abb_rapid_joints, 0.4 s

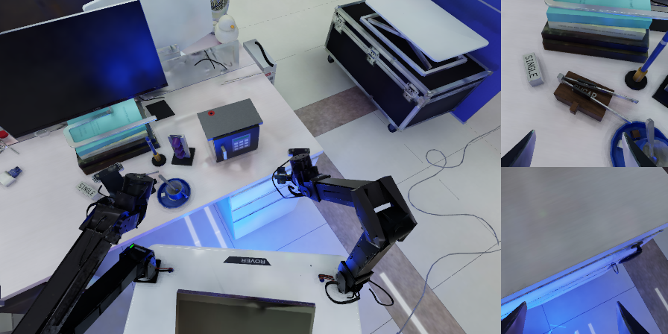R joints 26 100 43 8 13 18, 374 -154 23, 65 7 -76, 10 -99 -1, 70. L joints -16 37 38 -53 -43 -42, 194 363 177, 60 51 -61, 65 -76 0, 69. Camera -105 -2 873, 50 1 -87, 6 -100 2
T_ROB_R: MoveAbsJ [26.1,100.1,42.7,7.8,12.8,17.6], vmax, fine, tool0;
T_ROB_R: g_MoveTo 69.8;
T_ROB_L: MoveAbsJ [-16.5,37.0,37.6,-53.3,-43.2,-42.3], vmax, fine, tool0;
T_ROB_L: g_MoveTo 69.1;

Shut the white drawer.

T_ROB_R: MoveAbsJ [26.1,100.2,42.4,7.3,12.8,17.5], vmax, fine, tool0;
T_ROB_R: g_MoveTo 69.6;
T_ROB_L: g_MoveTo 70.4;
